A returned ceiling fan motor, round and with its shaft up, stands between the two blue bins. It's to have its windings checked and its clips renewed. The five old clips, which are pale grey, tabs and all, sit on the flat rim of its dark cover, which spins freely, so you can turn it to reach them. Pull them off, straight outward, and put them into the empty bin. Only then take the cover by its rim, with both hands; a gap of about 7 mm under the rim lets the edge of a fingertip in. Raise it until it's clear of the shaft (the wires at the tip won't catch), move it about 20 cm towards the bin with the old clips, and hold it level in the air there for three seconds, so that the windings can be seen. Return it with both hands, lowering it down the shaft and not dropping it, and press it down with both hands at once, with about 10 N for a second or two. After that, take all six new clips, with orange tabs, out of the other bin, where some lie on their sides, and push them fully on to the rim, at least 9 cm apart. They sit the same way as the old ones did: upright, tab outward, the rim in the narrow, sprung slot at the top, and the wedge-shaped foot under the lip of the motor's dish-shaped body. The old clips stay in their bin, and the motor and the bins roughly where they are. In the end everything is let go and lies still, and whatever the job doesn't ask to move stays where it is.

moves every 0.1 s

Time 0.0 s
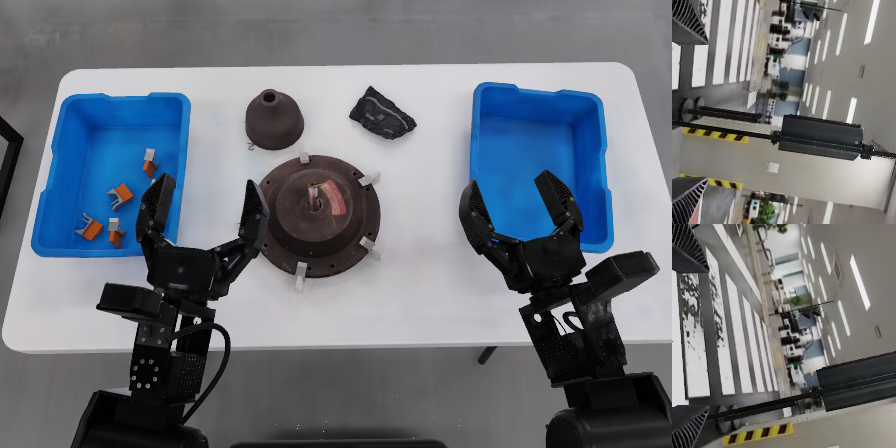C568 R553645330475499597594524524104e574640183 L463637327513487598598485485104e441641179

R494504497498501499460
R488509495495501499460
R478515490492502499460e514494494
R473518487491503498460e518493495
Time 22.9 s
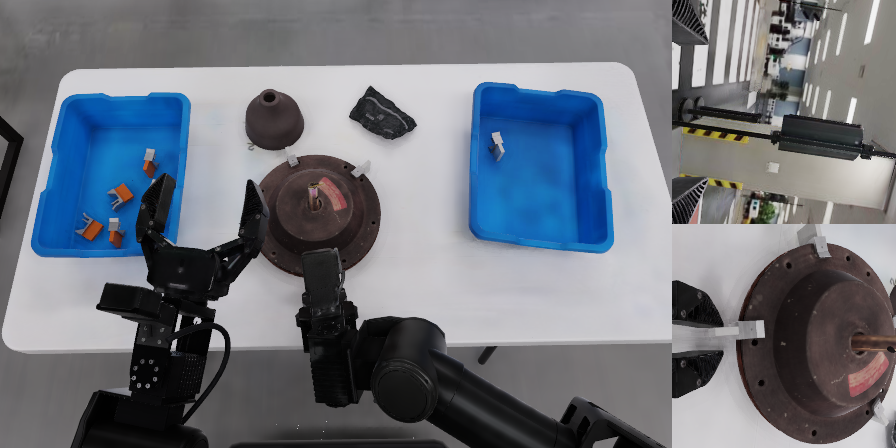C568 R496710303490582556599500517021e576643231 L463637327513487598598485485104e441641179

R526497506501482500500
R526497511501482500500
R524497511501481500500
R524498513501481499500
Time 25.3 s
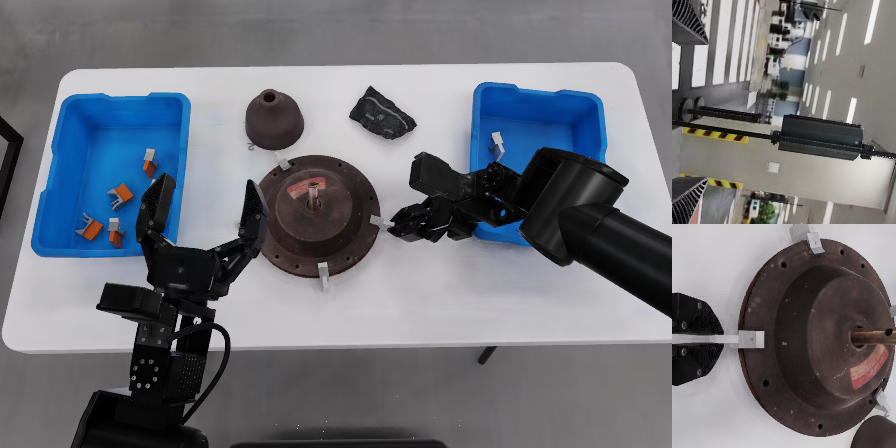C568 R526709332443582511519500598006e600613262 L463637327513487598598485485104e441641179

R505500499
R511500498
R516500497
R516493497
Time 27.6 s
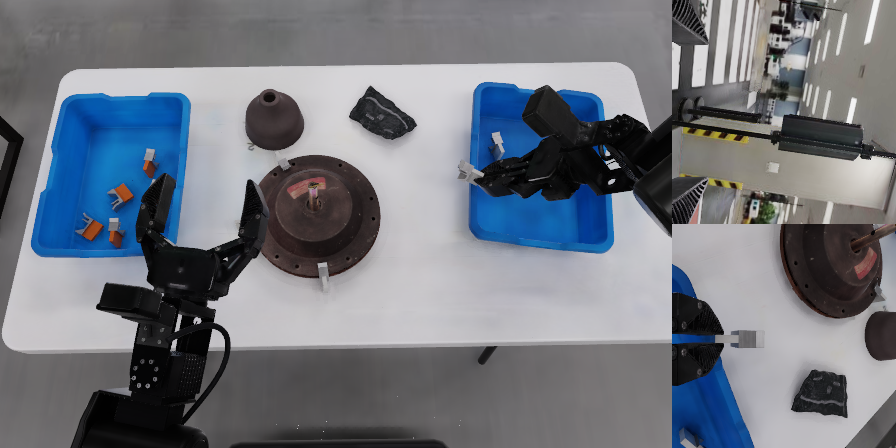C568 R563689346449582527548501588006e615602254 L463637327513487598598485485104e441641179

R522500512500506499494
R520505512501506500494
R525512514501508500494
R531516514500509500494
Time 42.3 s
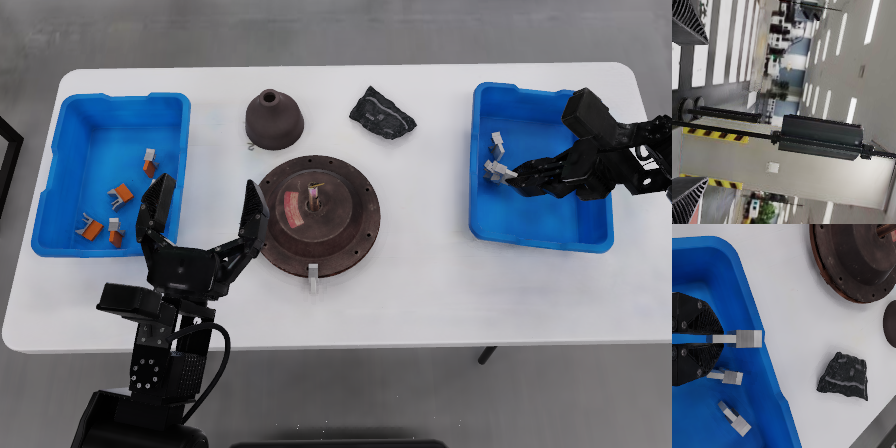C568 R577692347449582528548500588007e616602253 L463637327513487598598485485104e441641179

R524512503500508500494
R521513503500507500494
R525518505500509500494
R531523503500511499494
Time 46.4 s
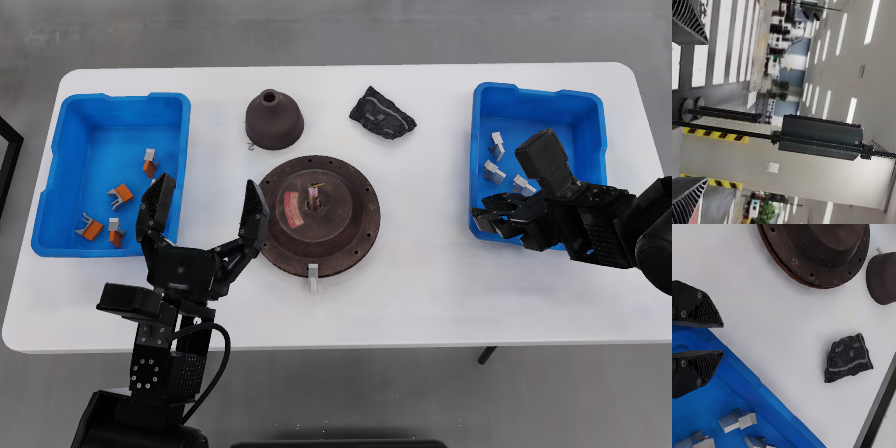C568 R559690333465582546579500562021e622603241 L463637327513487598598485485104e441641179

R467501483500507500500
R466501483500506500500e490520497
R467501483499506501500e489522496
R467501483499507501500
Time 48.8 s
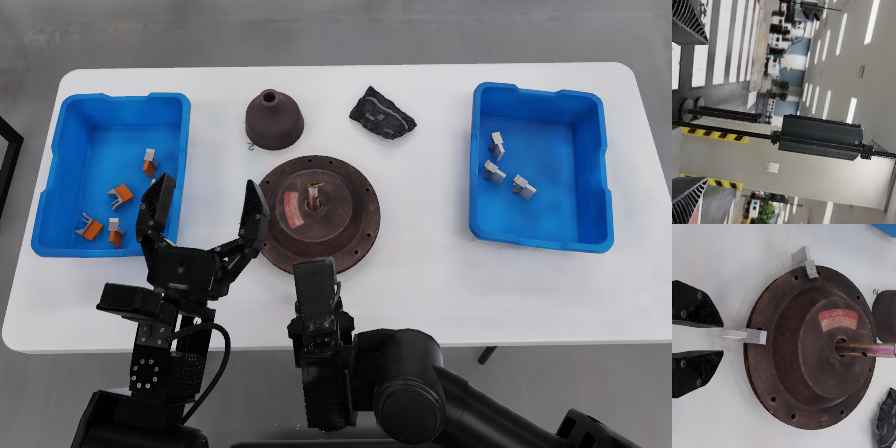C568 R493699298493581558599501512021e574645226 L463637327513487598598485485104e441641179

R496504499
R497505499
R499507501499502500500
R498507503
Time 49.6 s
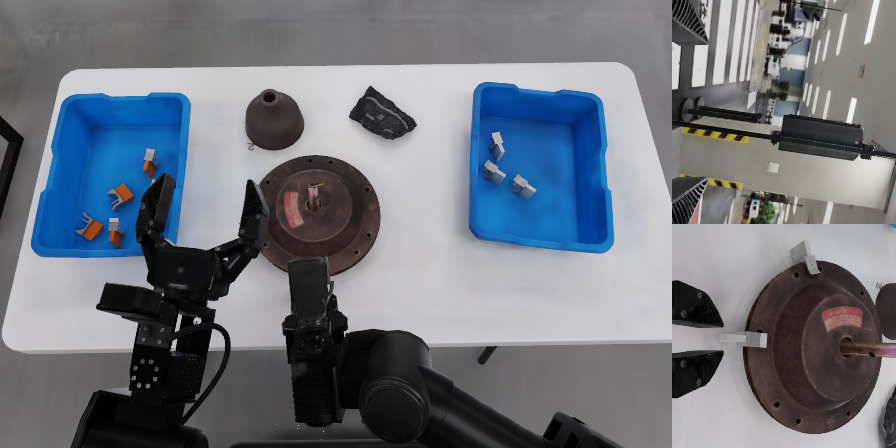C568 R491702299495582558600500508021e571646226 L463637327513487598598485485104e441641179

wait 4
R499505503
R498510506
R499514511
R500516513
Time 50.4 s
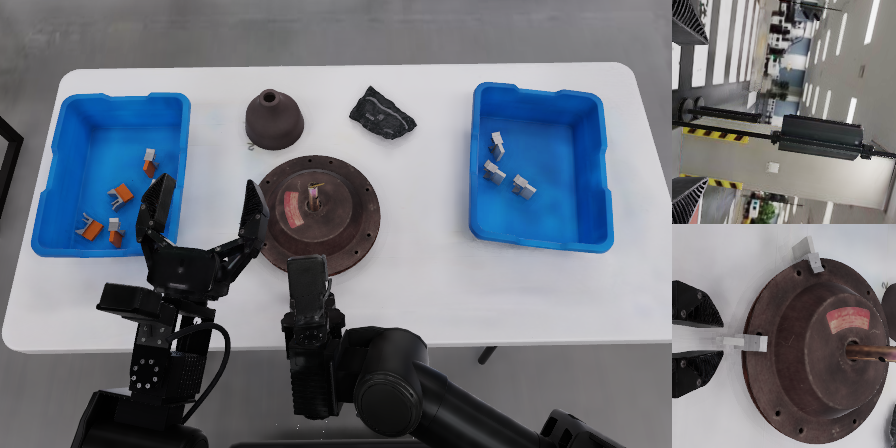C568 R490707301495582557600501508021e570646227 L463637327513487598598485485104e441641179

R508512511500498499500
R515507507500496499500
R524503507501490499500
R527499508501484500500
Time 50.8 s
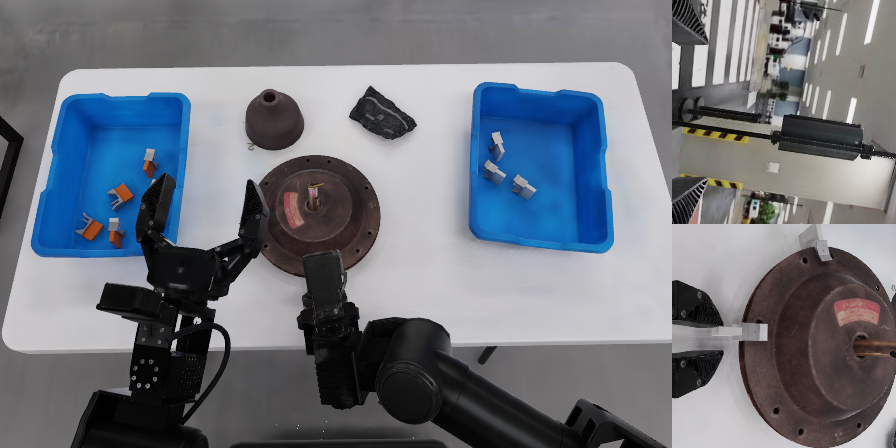C568 R496710303488582556598501520021e577643230 L463637327513487598598485485104e441641179

R530497511501481499500e545480518
R527496512501481499500
R526497514501481499500
R525498514501481499500
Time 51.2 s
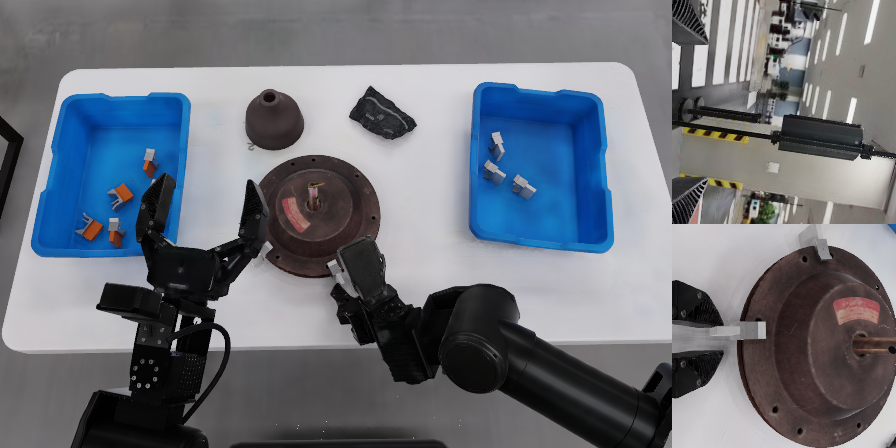C568 R506710307472582550588502547021e594635238 L463637327513487598598485485104e441641179

R525497517502481499500
R524497518502481499500
R524498519501481499500
R523499521501481498500
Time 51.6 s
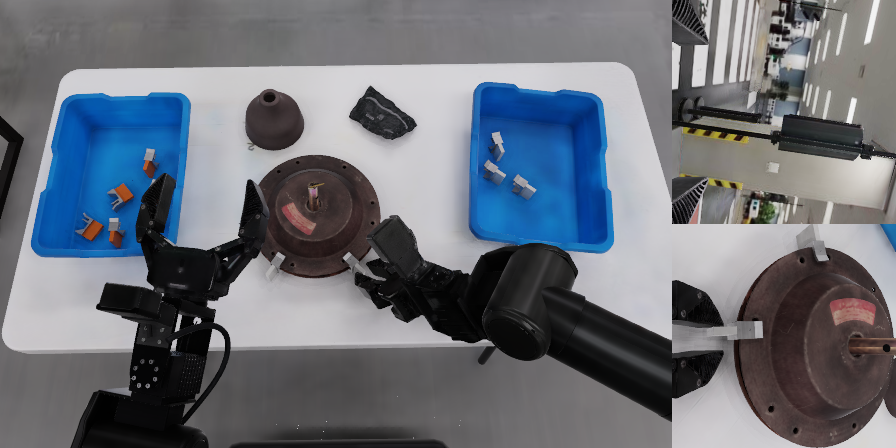C568 R513709311459581541573502568021e603626244 L463637327513487598598485485104e441641179

R522499523501481498500
R520499523501481499500
R519499525501481499500
R518500526501482499500
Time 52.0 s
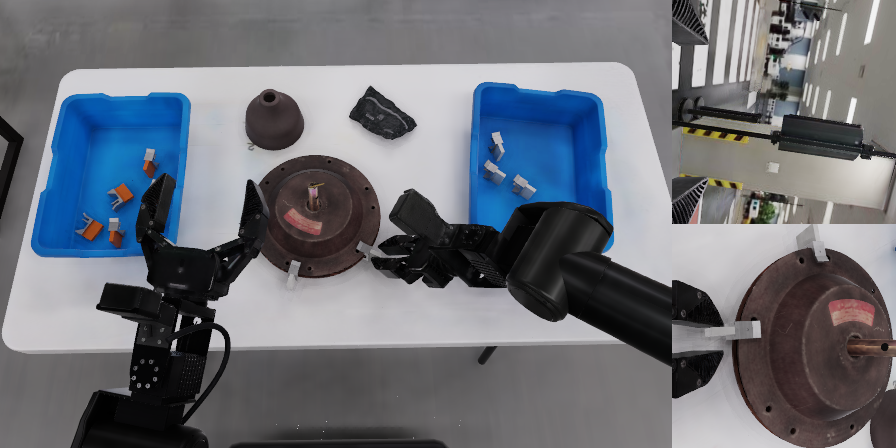C568 R520709320448581526547501588021e605617252 L463637327513487598598485485104e441641179

R516500527501482499500
R513500527501481499500
R510500523501486499500
R508500519501490499500
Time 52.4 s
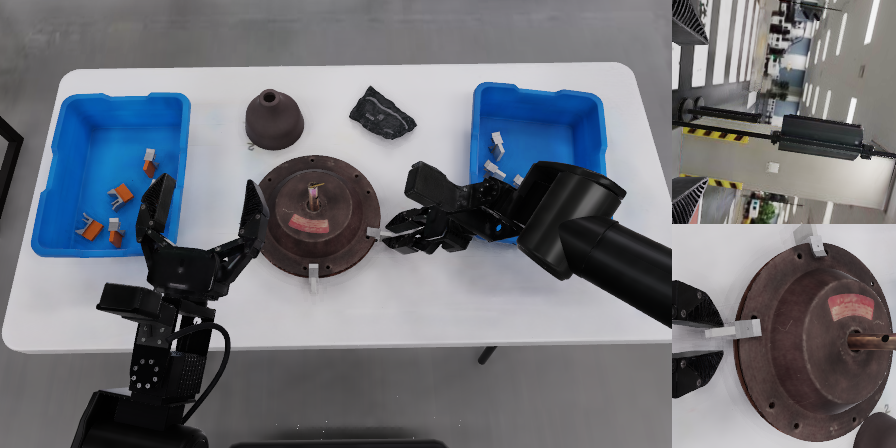C568 R524709329443581513524501597021e602614259 L463637327513487598598485485104e441641179

R504500510500495499479
R503500506501499499479
R501500502501500500487
R500500501500500500494
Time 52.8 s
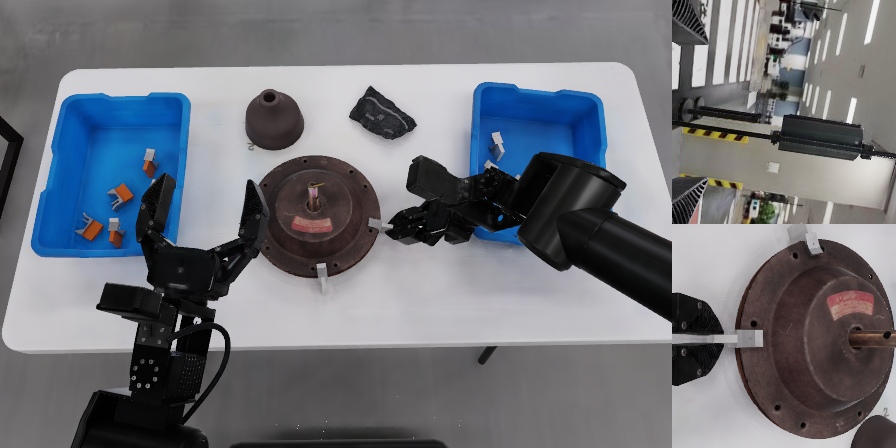C568 R525709331444582512521500598006e600614261 L463637327513487598598485485104e441641179

R500500500500500500494
R500499500500500500494
R504499500
R507499499
R512500498
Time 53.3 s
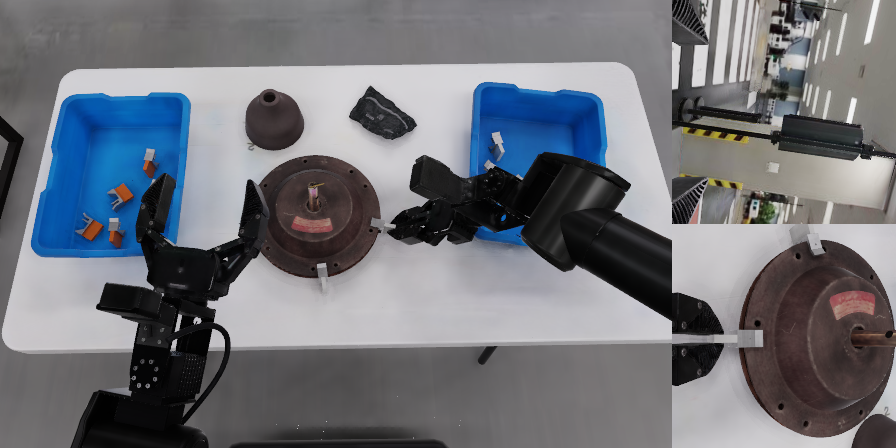C568 R527709331444582512521500598006e602613261 L463637327513487598598485485104e441641179

R515501497
R515493496
R513486496
R507481499
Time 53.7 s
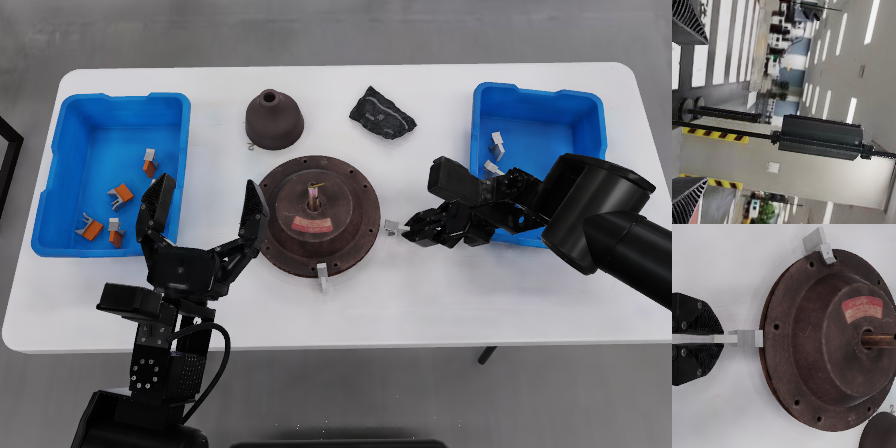C568 R532706329444582512522501598006e606611258 L463637327513487598598485485104e441641179

R504479501
R501486501e505498496
R500494502e502502496
hold
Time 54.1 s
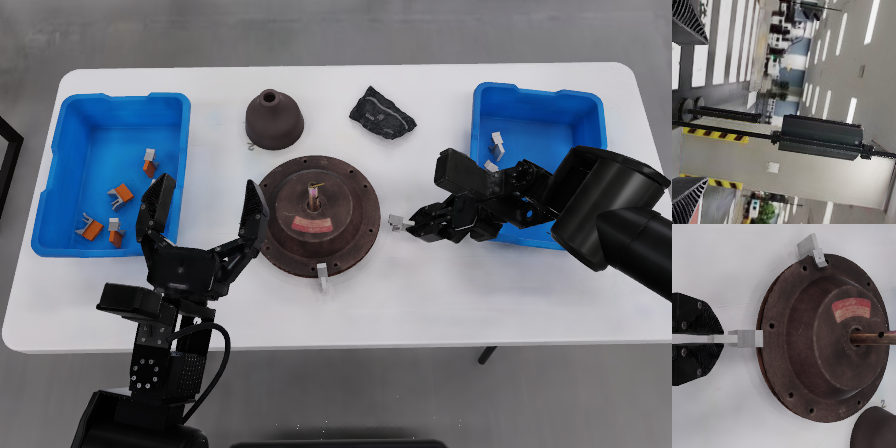C568 R533702329444582512522500598006e608609257 L463637327513487598598485485104e441641179

hold
hold
hold
R506495504500504500494
R512490508500508500494
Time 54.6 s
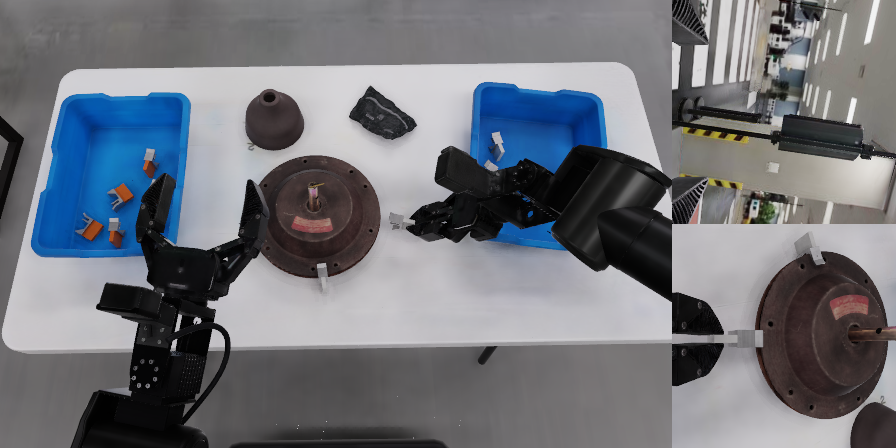C568 R534701330444582514525501597006e609609257 L463637327513487598598485485104e441641179

R523483516501513500494
R529479520501517500494
R532477522500519500494
R531476522500518500494
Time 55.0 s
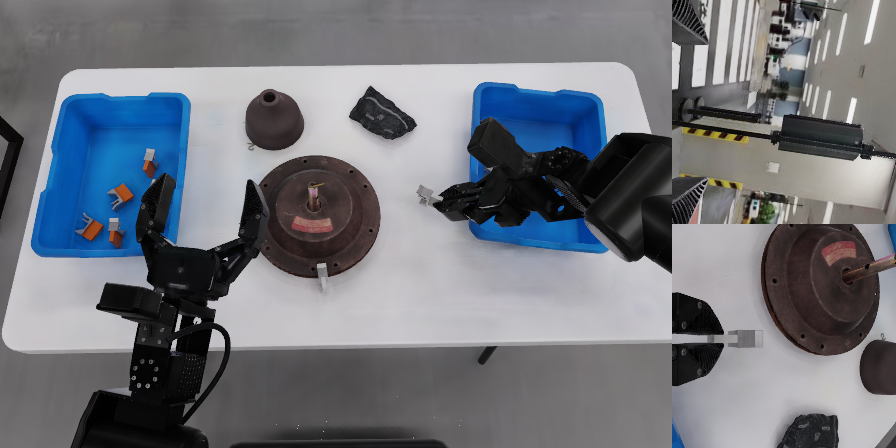C568 R546693338449582527548501588006e613605254 L463637327513487598598485485104e441641179

R531482522501517500494
R531488522501516500494
R522495514500511500494
R523498515500511499494
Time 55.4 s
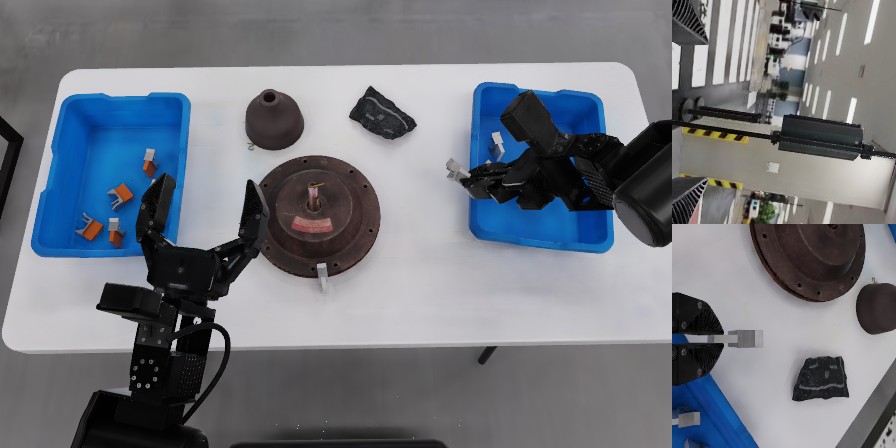C568 R555689345455582536563500578006e615604252 L463637327513487598598485485104e441641179

R528500518500515500494
R524499516500512500494
R524502516500512500494
R527503519500515500494
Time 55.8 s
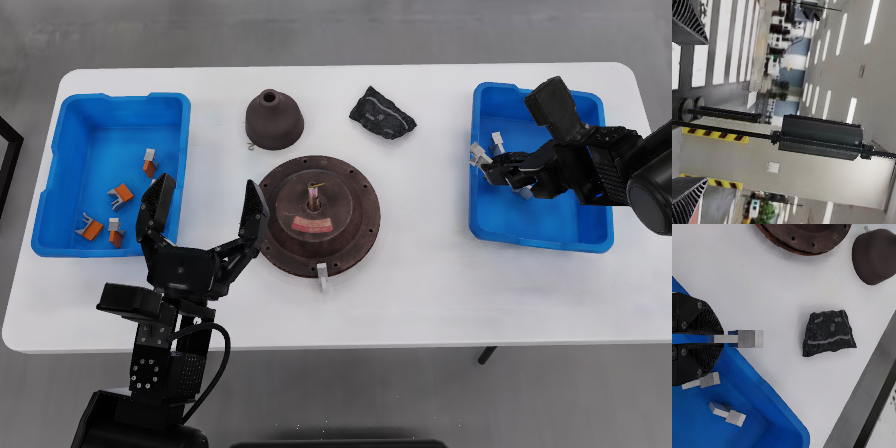C568 R564689351462582544576500565007e615604252 L463637327513487598598485485104e441641179

R523504514500511500494
R522508514500511500494e493511501
R525514517500515500494e489514502
R521512513500512500494
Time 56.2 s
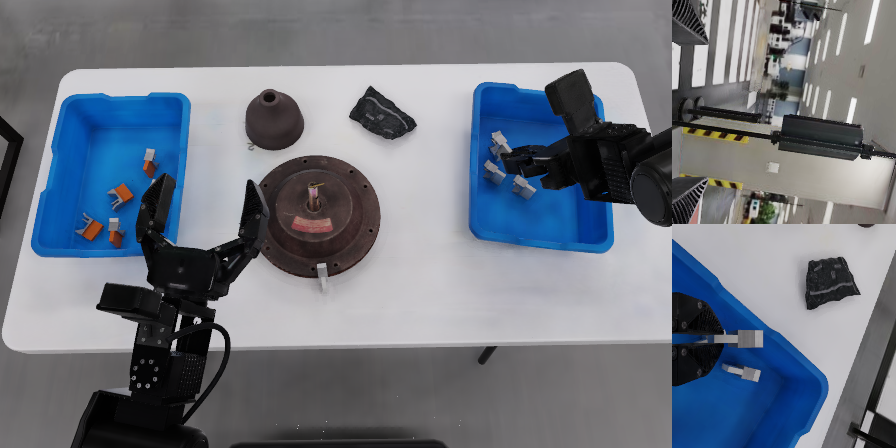C568 R575693359472582550588500548007e612608253 L463637327513487598598485485104e441641179

R521512513500512500494
R525514518500515500494
R521513513500511501494
R520514513500511501494
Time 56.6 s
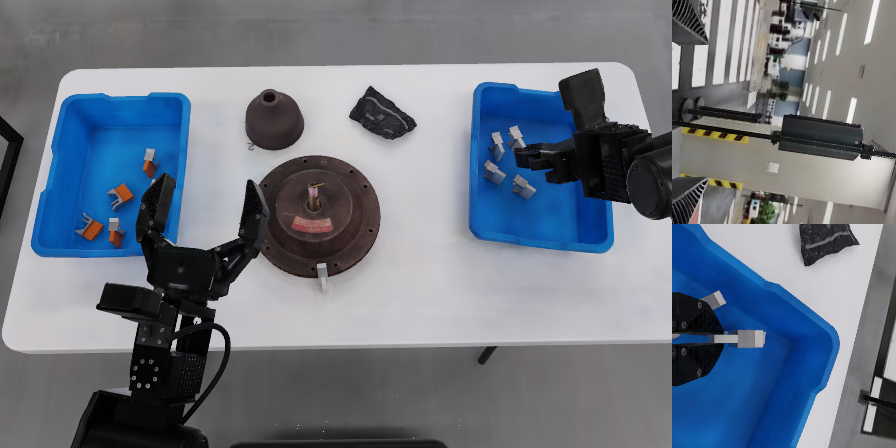C568 R584698364481582554594500533007e608611256 L463637327513487598598485485104e441641179

R523519516500513500494
R516514511500509500494
R510518507500505500494
R506526508501503500494
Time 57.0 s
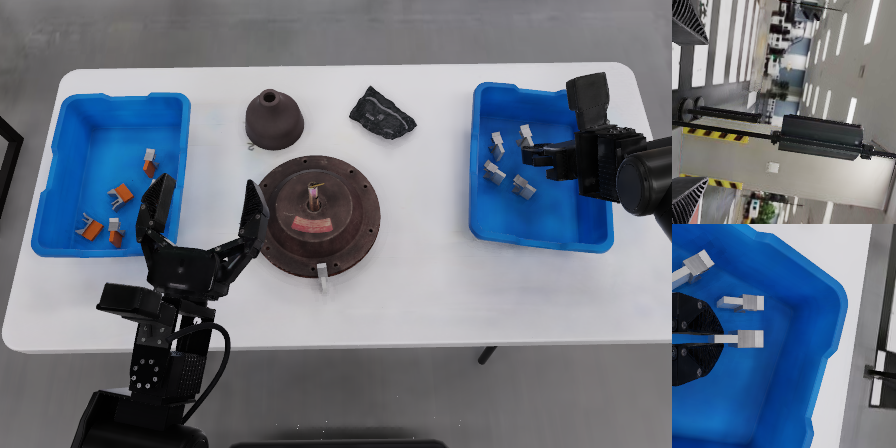C568 R589704369487582556597500523007e602614259 L463637327513487598598485485104e441641179

R501524503
R502514500
R503504502500500499515
R501501501500500499515
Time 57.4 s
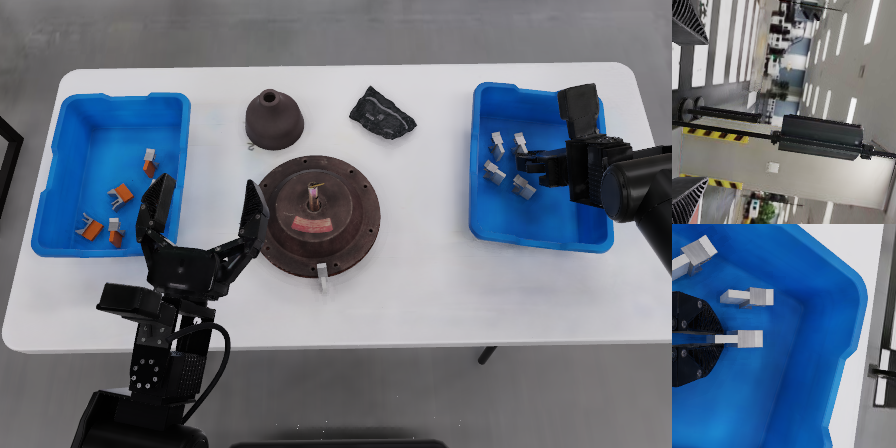C568 R589711369487582556598500522012e597616261 L463637327513487598598485485104e441641179

R501499501500500500513
R500500501500500500505
hold
hold
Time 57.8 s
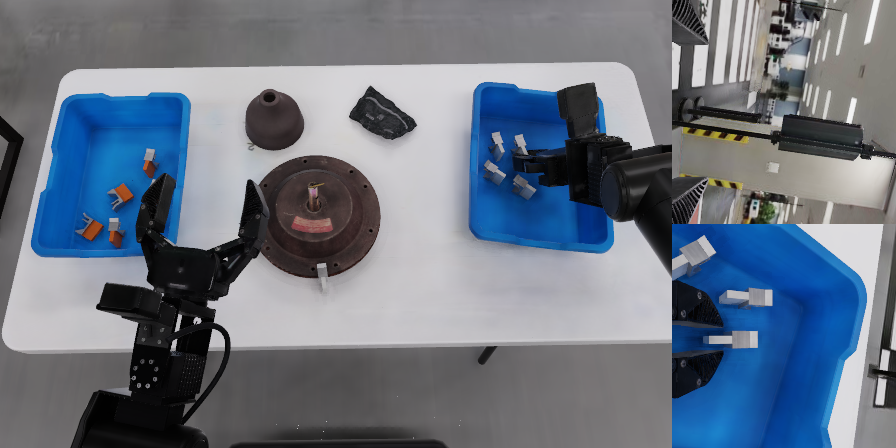C568 R589711369487582556598500522020e598616261 L463637327513487598598485485104e441641179

hold
hold
R501491499
R501483497
R499471495
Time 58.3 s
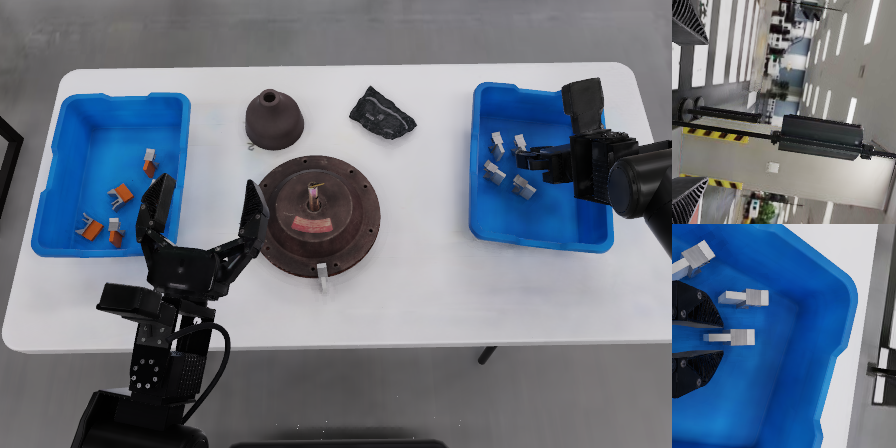C568 R589707368488582556598500521020e601614260 L463637327513487598598485485104e441641179

R496465492
R491461493
R486462492
R486469494e509499491
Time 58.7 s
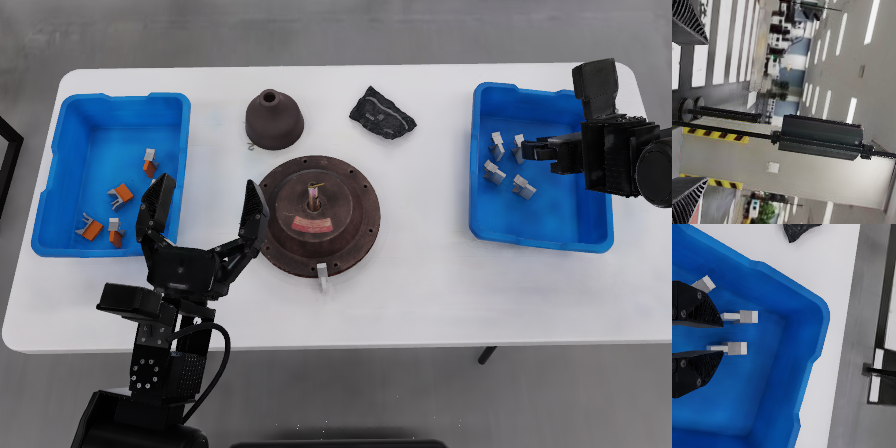C568 R586692365488582556598499521020e608611255 L463637327513487598598485485104e441641179

R490477496e505501494
R494489498
R498496499
hold
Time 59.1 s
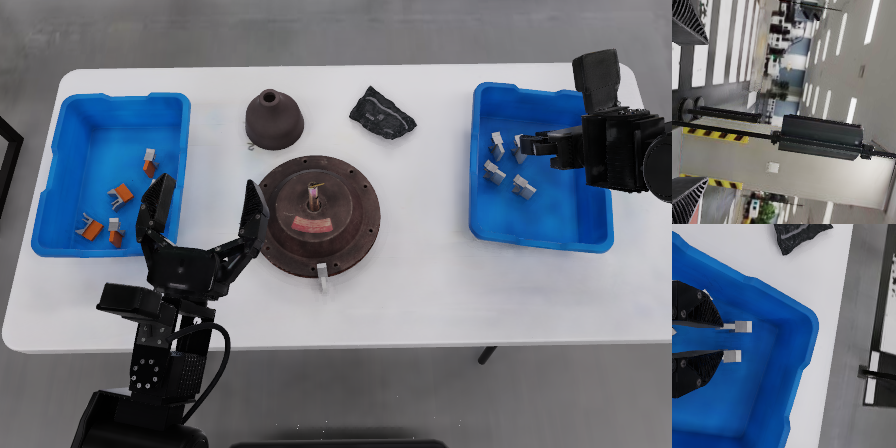C568 R584688365488582556598500522020e609611254 L463637327513487598598485485104e441641179

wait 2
R494501495
R488501490
R478503483
R473503480500501500500
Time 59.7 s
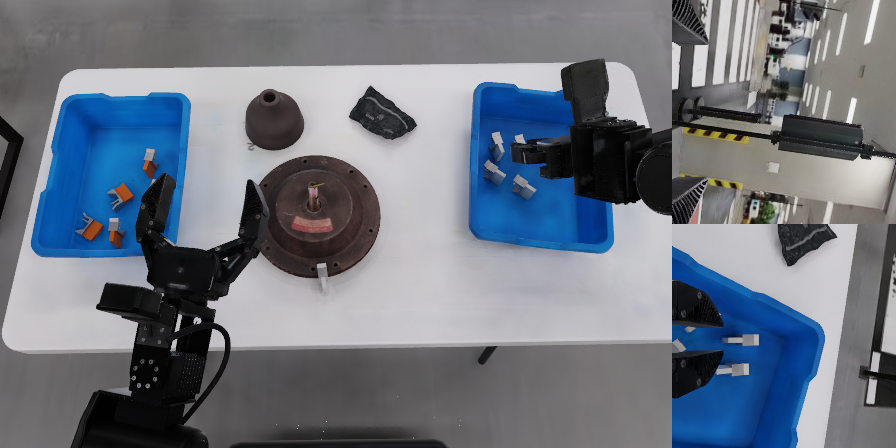C568 R578688360489582557598499521020e610613251 L463637327513487598598485485104e441641179

R472504480
R471503480
R470502479
R468502478
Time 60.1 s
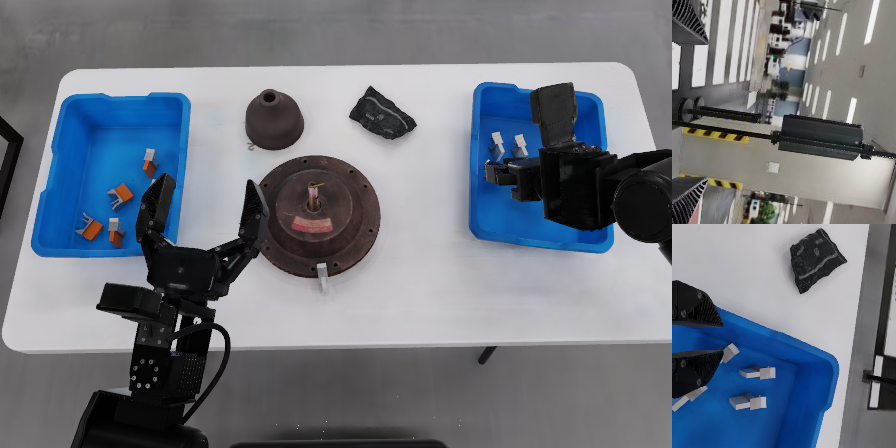C568 R567689352489582557598499520020e609617246 L463637327513487598598485485104e441641179

R480502487
R480501487500501501500
R475499483
R465501477
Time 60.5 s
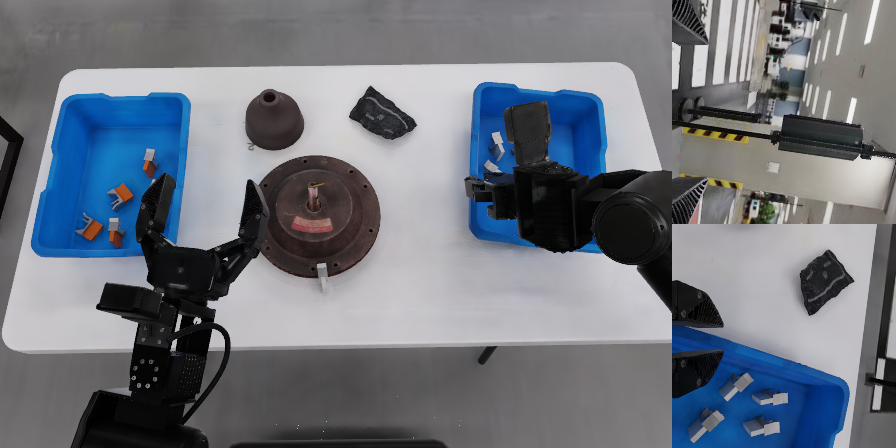C568 R558690345490582557598499519020e608621243 L463637327513487598598485485104e441641179

R480501487
R480501487
R476501482e490515490
R466502476500500501500e487518488
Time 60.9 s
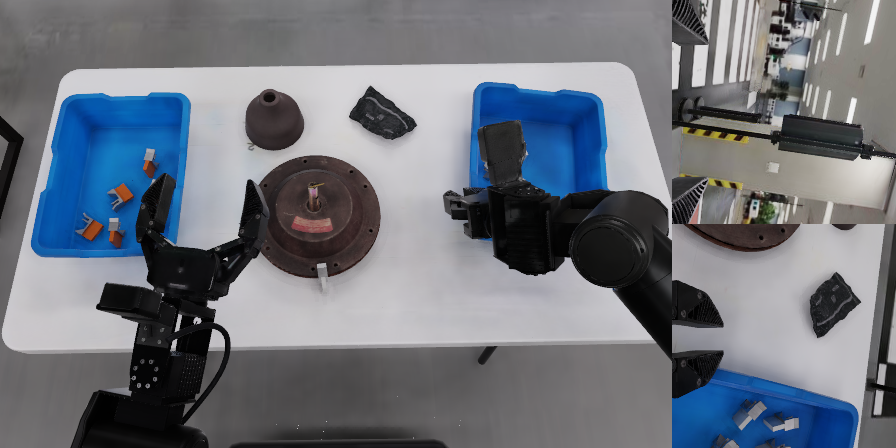C568 R549690338490582557598499519020e605625240 L463637327513487598598485485104e441641179

R480501486
R480502486
R476503481
R467505475499500501500
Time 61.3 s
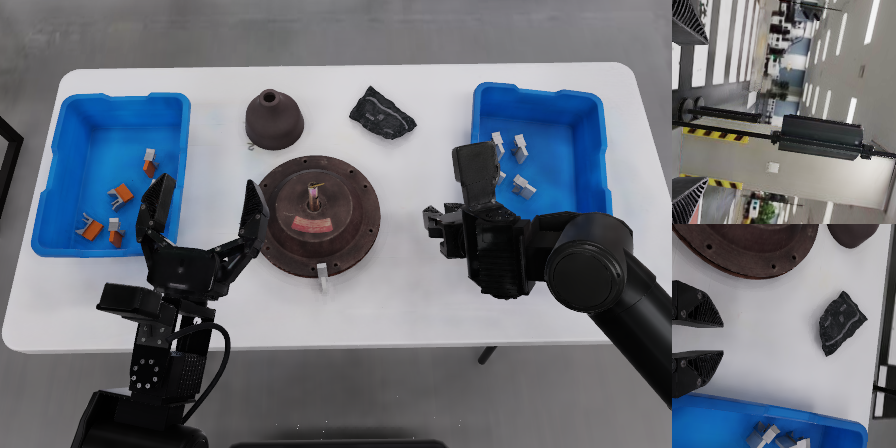C568 R542691333491581557598499518020e602629237 L463637327513487598598485485104e441641179

R480503484
R479503485
R476503481
R467505475500500501500
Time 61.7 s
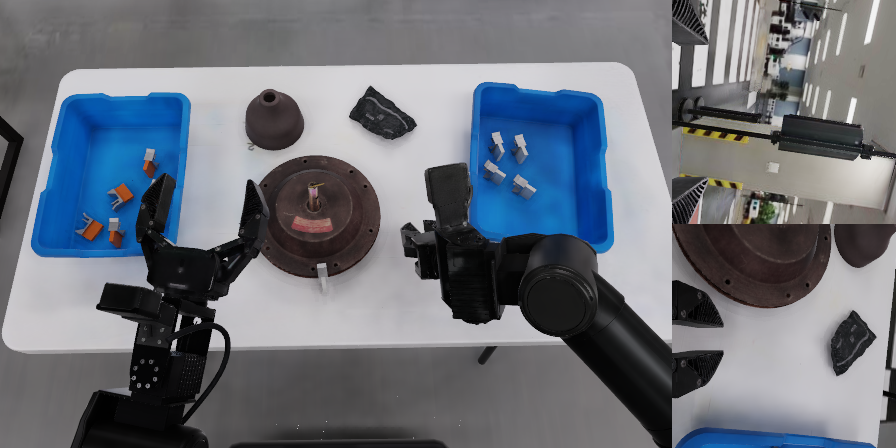C568 R532692324491582557599499517020e598633234 L463637327513487598598485485104e441641179

R480503485
R479503484
R476503481
R467505474499500501500
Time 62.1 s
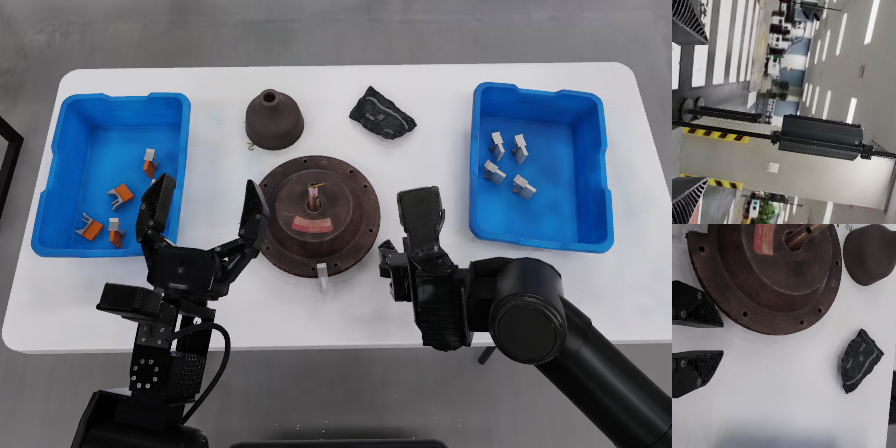C568 R523693317492582557599499516020e593637231 L463637327513487598598485485104e441641179

R480503484
R480503485
R477503482
R467504474499500501500
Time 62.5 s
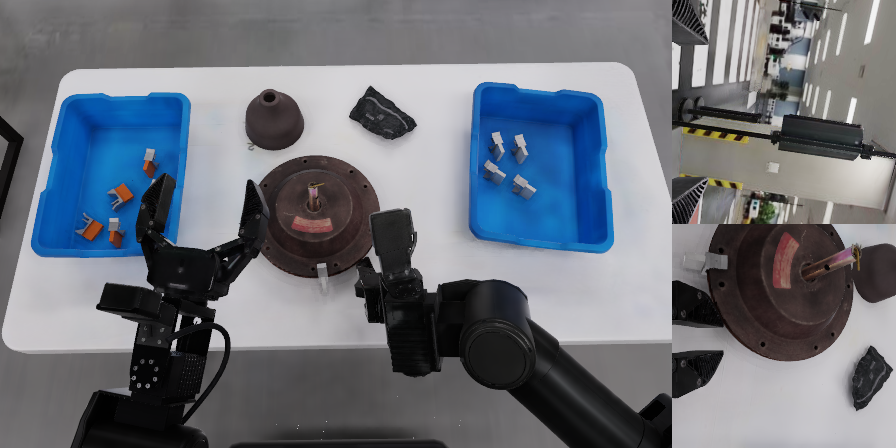C568 R516694311492582557599499515020e588640228 L463637327513487598598485485104e441641179

R480503484e485508488
R480503484e485508487
R477503482
R472503477500500501500
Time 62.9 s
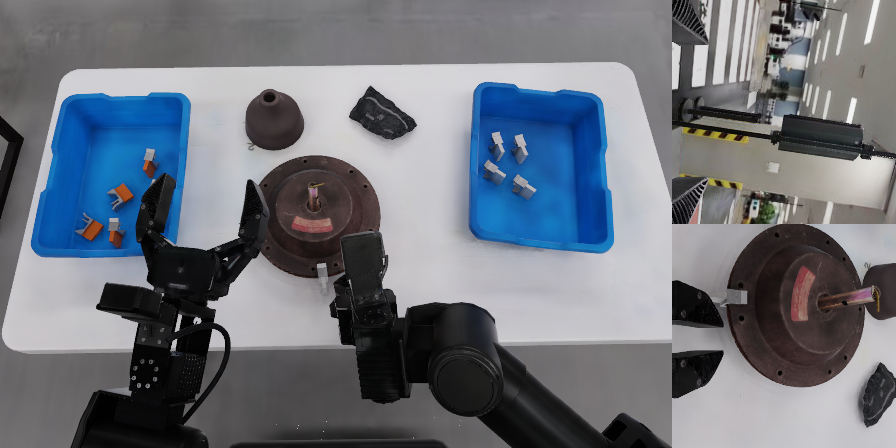C568 R506696303492582557599499514020e581644224 L463637327513487598598485485104e441641179

R480503484
R483506489
R486507493
R486508492499501501500
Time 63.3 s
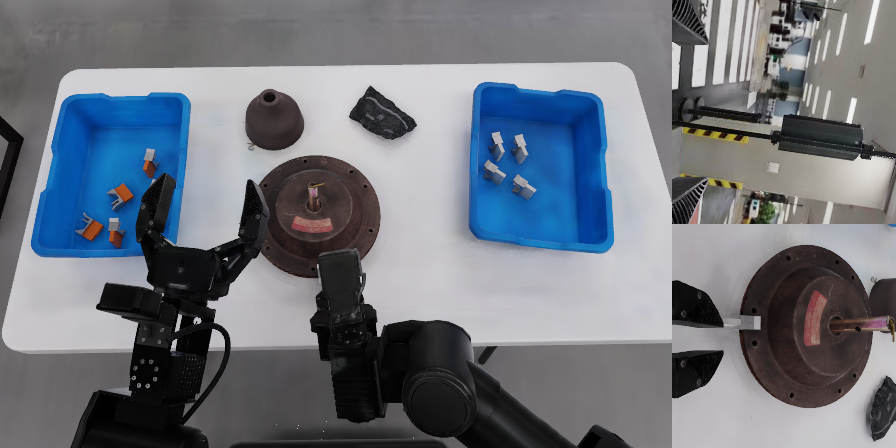C568 R500698300492581557599500514020e577645221 L463637327513487598598485485104e441641179

R489507494
R491506494
R493504496
R494504499
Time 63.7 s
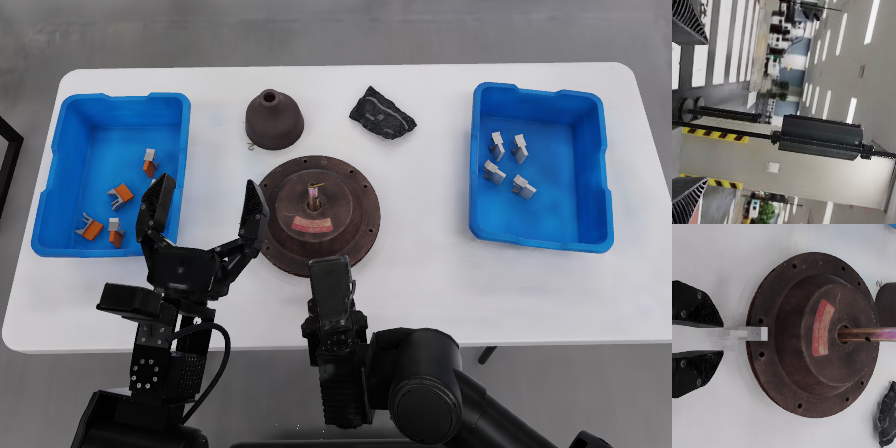C568 R497699298492582557599500513020e574646220 L463637327513487598598485485104e441641179

R496506501
R496506503
R496506503
R497503502
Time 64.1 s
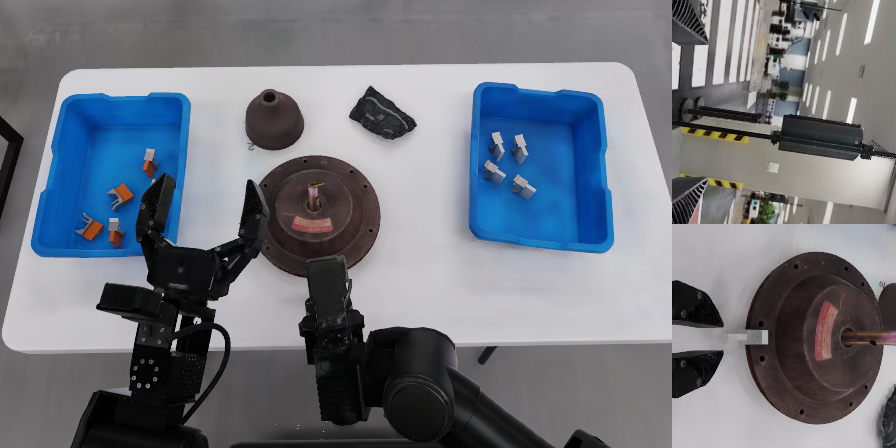C568 R496702299492582557599500513020e573646221 L463637327513487598598485485104e441641179

R498501500
hold
hold
hold
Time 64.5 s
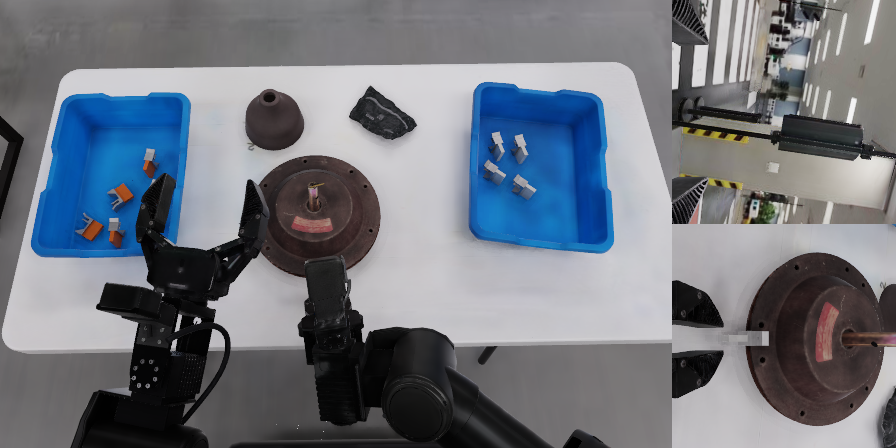C568 R496702299492582557599500513021e573646221 L463637327513487598598485485104e441641179

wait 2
R499505504
R499510507
R500514510
R499516511
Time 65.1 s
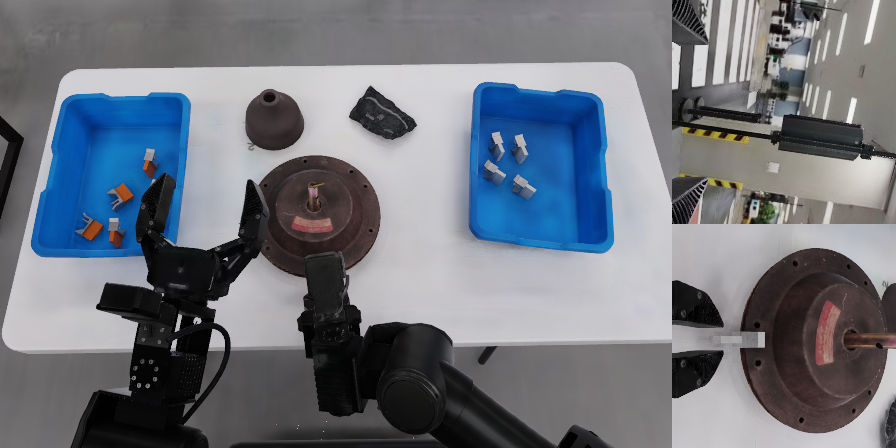C568 R495706302492582557599501513021e572646223 L463637327513487598598485485104e441641179

R500513509
R500509505
R500504502500501500479e503498508
R500501500500500500479e504498507
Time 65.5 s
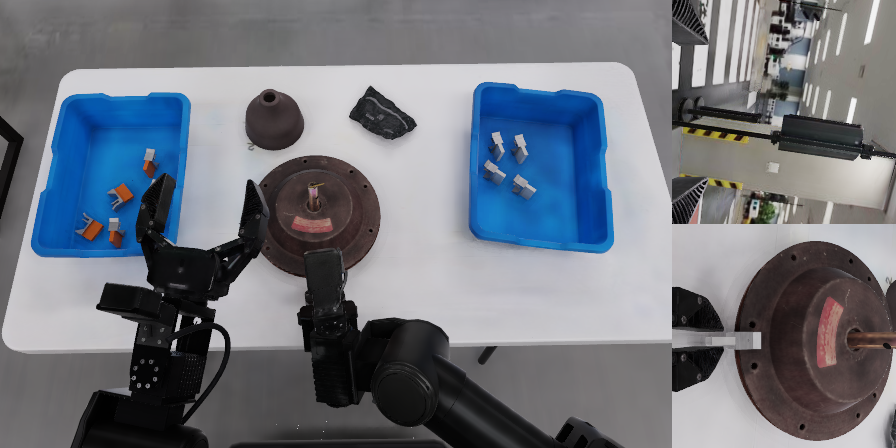C568 R495709304492582557599501513010e572646225 L463637327513487598598485485104e441641179

R502500500500499499487
R501500500500500499494
R501500500500500499494
R501501500500500500494
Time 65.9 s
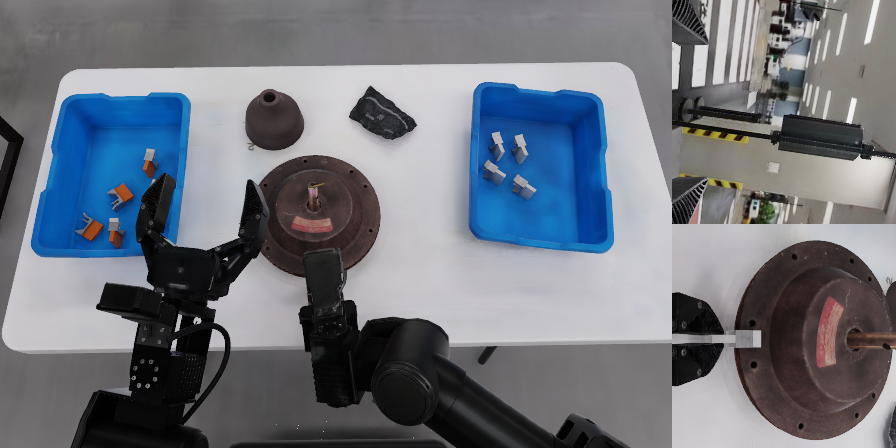C568 R495709304492582557599500513007e572646226 L463637327513487598598485485104e441641179

R501501496
R502500492
R502499485
R502498481
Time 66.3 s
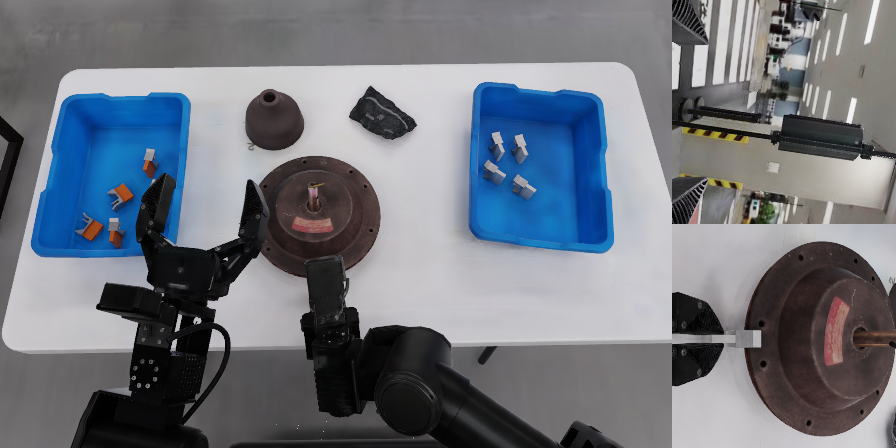C568 R496709300492582557599500513007e574646224 L463637327513487598598485485104e441641179

R505486486
R508475492e512497499
R517477507
R526484517
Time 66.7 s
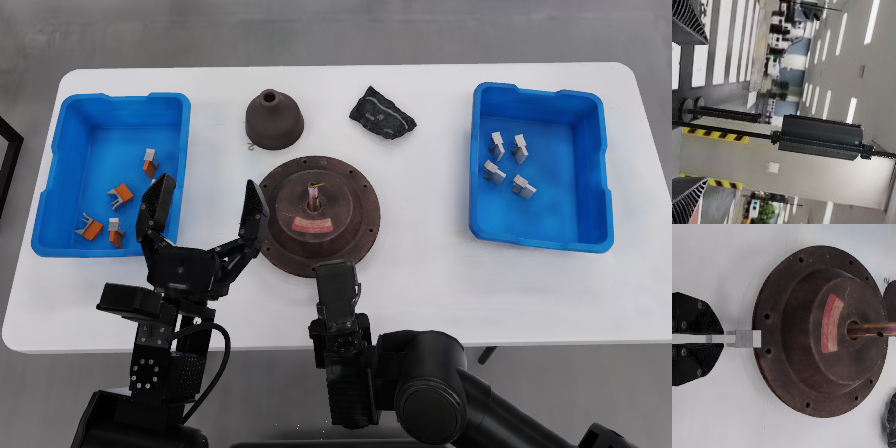C568 R499702297492582556599501514007e578645223 L463637327513487598598485485104e441641179

R529488521
R529489521
R529490522
R532490524
